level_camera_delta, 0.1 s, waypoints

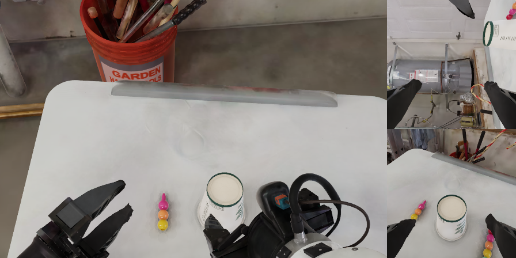R 62 635 277, -31 65 69, 92 0 40, 83. L -103 612 271, 66 0 75, 0 100 0, 83. Camera 777, 0 85 53, 100 0 0

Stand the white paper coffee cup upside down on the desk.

done
